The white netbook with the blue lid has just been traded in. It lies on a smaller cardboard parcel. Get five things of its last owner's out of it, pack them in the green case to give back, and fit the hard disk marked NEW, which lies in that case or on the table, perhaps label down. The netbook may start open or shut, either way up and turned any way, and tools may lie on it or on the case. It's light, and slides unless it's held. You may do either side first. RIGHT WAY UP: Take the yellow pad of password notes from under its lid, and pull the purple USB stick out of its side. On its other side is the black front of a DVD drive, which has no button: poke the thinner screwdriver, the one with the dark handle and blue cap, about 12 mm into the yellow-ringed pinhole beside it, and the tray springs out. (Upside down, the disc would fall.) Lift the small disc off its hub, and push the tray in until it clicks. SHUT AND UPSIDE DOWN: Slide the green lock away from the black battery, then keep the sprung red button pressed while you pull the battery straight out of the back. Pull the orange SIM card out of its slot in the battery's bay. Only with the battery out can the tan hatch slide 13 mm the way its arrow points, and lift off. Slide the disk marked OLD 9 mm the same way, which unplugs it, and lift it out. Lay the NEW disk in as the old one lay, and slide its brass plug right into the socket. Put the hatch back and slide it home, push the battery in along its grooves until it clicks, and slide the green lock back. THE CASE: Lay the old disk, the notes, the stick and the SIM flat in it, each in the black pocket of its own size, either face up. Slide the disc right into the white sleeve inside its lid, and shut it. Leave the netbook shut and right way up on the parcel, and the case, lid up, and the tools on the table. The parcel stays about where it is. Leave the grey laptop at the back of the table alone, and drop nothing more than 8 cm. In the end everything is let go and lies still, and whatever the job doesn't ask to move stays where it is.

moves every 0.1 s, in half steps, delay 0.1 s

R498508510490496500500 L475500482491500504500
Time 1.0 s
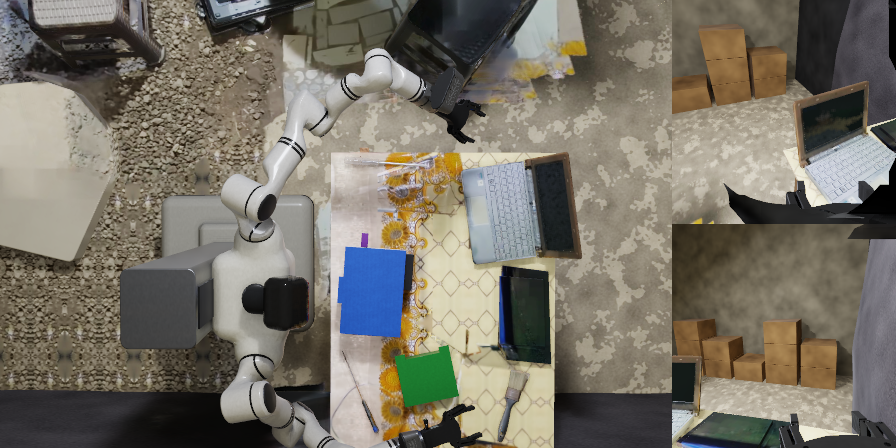C592 R581945117593524526527499404062e468961112 L581947297575556466461496408062e482930302

R494516517481490502500 L451500464484502509500
R493520521479488503500 L438506455481504510500
R495512511485494501500 L459506472487502505500
R495514513485494501500 L459508472486502507494
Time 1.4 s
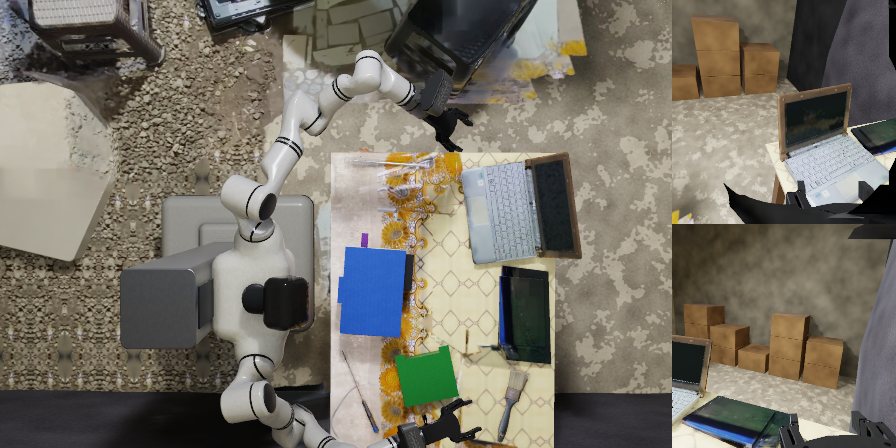C592 R580947121592528529533488406062e468960111 L572946291572556459460485409062e478933302

R494518517481490502500 L449504464482502508494
R493522521477488503500 L440504456479502510500
R495514511485494503500 L459506472488502508500
R495514511485494501500 L460506470488502506500
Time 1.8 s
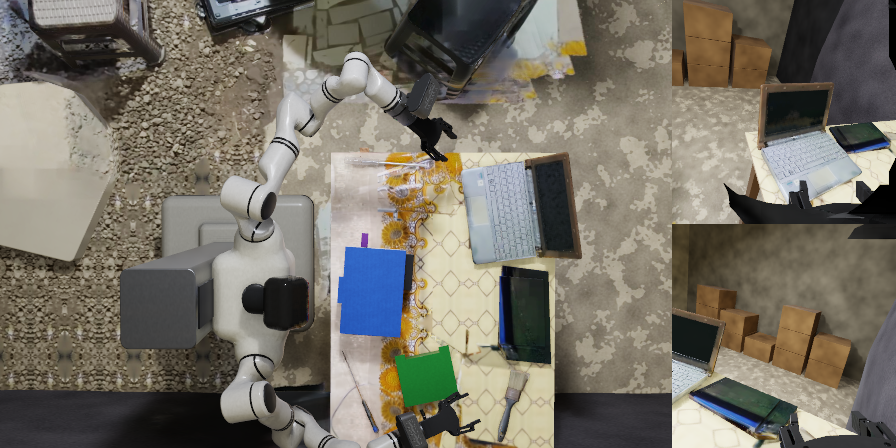C592 R579950124589533531539476411062e468959110 L563946284569554452461472412057e474938302

R494516517479490501500 L449502462482502508500
R491520521477488503500 L438506455479504510500
R495510511485492501500 L459504472487502505500
R497510514485492501500 L460504470486502507494
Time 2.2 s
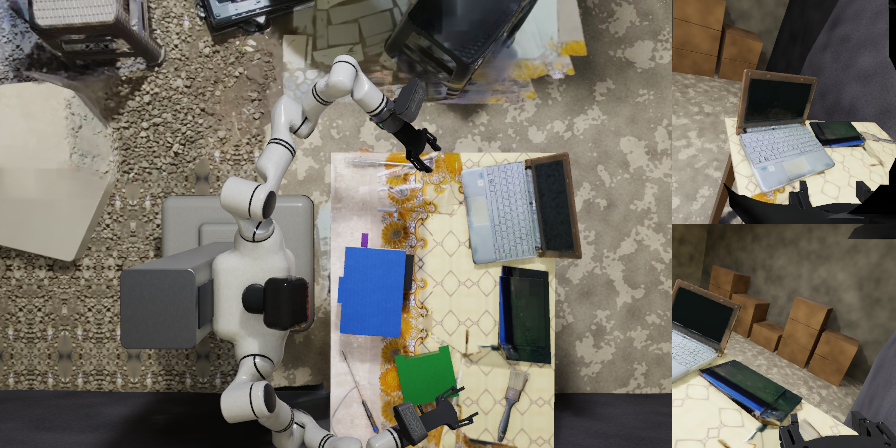C592 R578954127587538532545466417062e468959108 L553946277566552445461461417057e471942301

R496514519481490502500 L449502462482502508494
R493518523477488501500 L438504455481504510495
R497510514484492500500 L459506472486502507500e467516501
R497512514485494501500 L459504472487502505500e461516501
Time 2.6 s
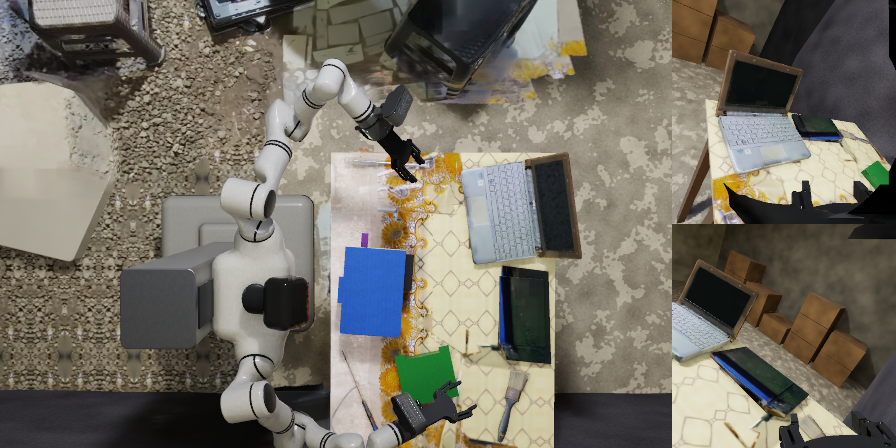C592 R577956131585542532550457425062e469958108 L544946270562549439463450422051e467946300

R496514518479490501500 L448500466482500508500
R492518525477488501500 L440502456479502510500
R497508514485492501500 L462504471487502505500
R496512516485492501500 L459502472487502505494e460514495
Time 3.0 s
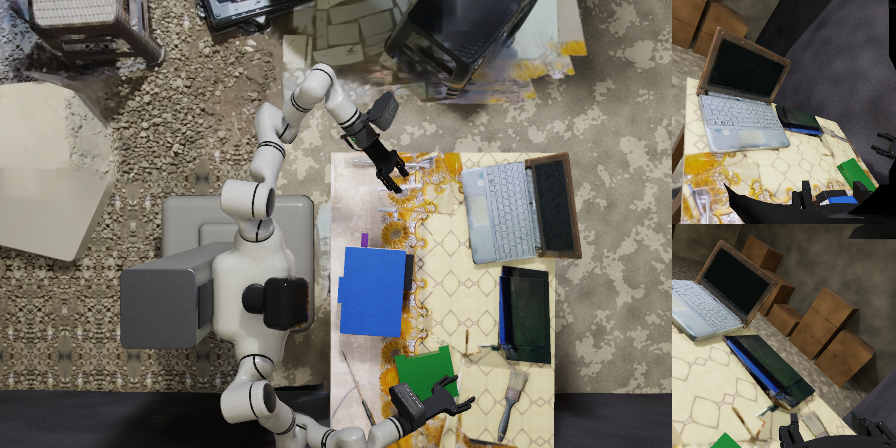C592 R576959134582547532555447435062e470957107 L534946263559544432465439429051e459950299

R496516518479490501500 L449500464482502508494e448516492
R493518523477488501500 L438502457479502510500
R497508514485492501500 L461502473486500507500
R497510514485492501500 L461502473486500507500
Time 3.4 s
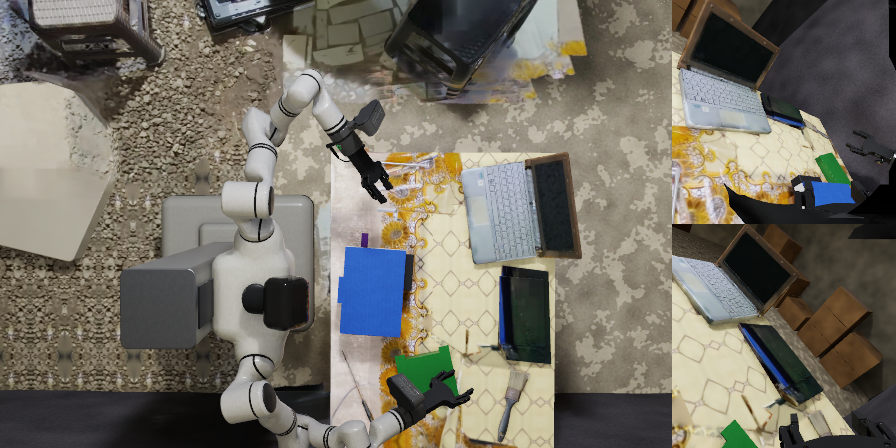C592 R575962138580552531560440446062e471956106 L524946256556539427468429437046e451954296

R496514518479490501500 L449500464482502508500
R493518523475488501500 L438502455479502510500e442520475
R497508514484492500500 L462500471487502505500e452510485
R497510514485494501500 L461500473487500505494
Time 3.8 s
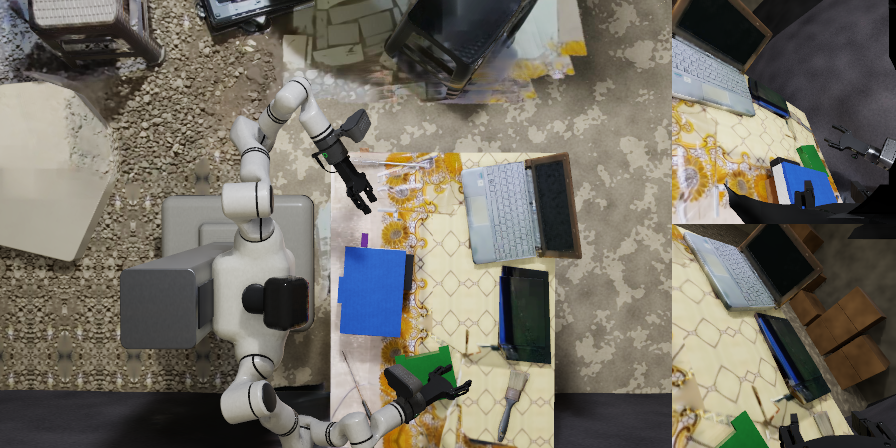C592 R574965141577557529563434459062e473955106 L515946248553533422471421446046e443958292

R496514518481492502500 L451500464482502508494
R492518525477488501500 L440504456479502512500
R497508514484492498500 L462502471486500507500
R497510514484492500500 L466512468484504507500
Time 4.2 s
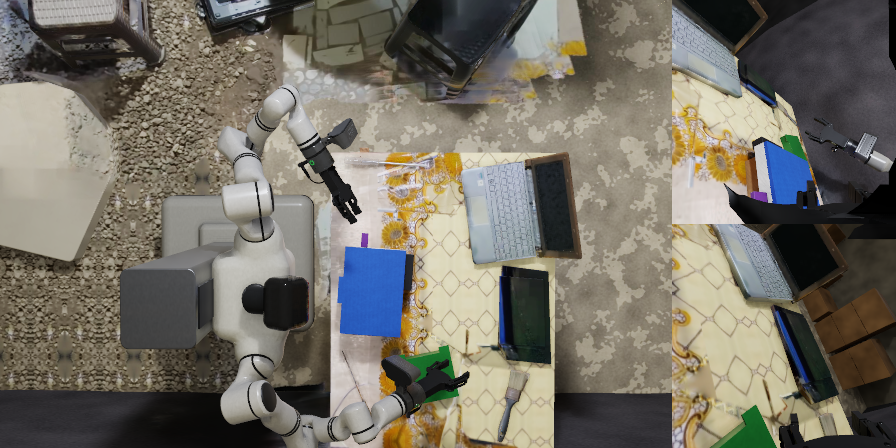C592 R573968145575561526566431471062e476954106 L505947242551527418475414456040e435961286

R496516519477488501500 L461520456479506512500e458514451
R494516525477486501500 L458524451476506513500e450510448
R495516521477488501500 L469532456478506514500
R495518523475488502500 L478542452478508515500
